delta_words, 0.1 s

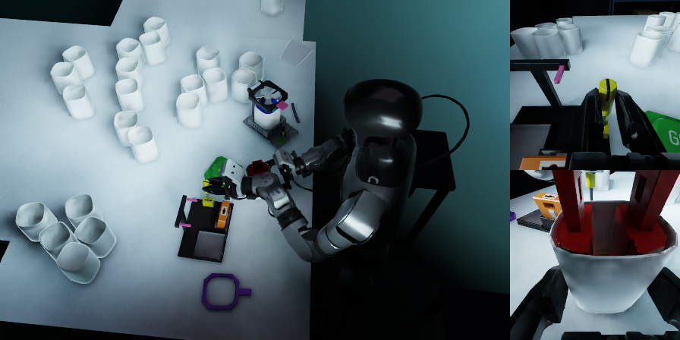R 22 1051 677, -92 31 -25, -26 0 97, 72. L -125 984 620, -96 25 16, 16 0 99, 16. Camera 1090, 0 83 56, 100 0 0

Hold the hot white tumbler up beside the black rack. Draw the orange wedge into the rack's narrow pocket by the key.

R right 0 tipaway 0 close 12 L right 0 tipaway 0 close 16
